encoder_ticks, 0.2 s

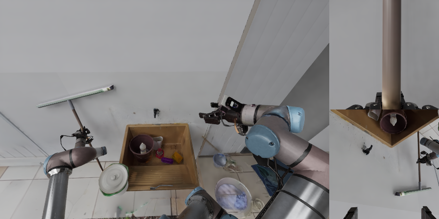R joints 40 -127 103 -63 -31 -94, 404 -222 704, 64 58 -50, -67 74 0, 87. L joints 109 2 56 -229 -92 -178, 822 714 49, 94 29 -17, 29 -96 -3, 23. Camera -41 -12 1166, 70 -4 -71, -4 -100 2
2506,608,3221,1335,1700,984,87,3283,2075,2681,-558,1004,27,23

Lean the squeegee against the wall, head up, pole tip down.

2506,608,3221,1335,1700,984,88,3283,2084,2674,-556,1003,28,0
